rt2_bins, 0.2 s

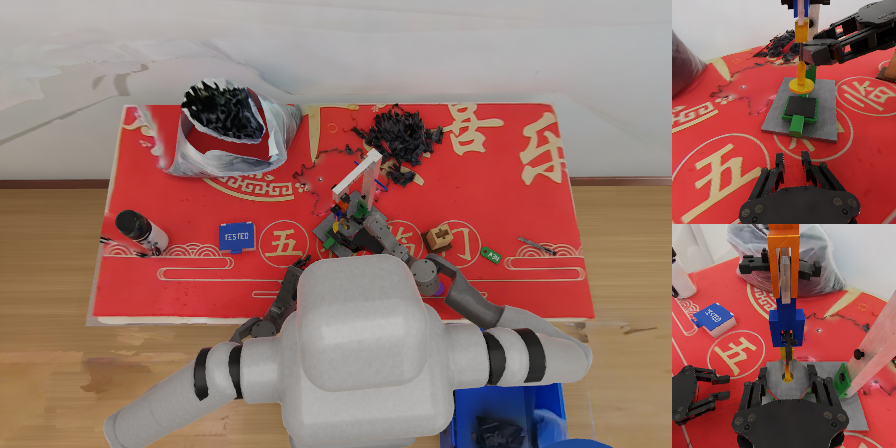R 345 -2 135, 65 65 -40, 71 -70 1, 50. L 280 97 44, 81 -49 -33, -52 -86 0, 22. Camera 0 44 1200, 32 -1 -95, -5 -100 0

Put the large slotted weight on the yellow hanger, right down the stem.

0 137 136 128 128 128 128 227 128 128 128 128 128 128 175
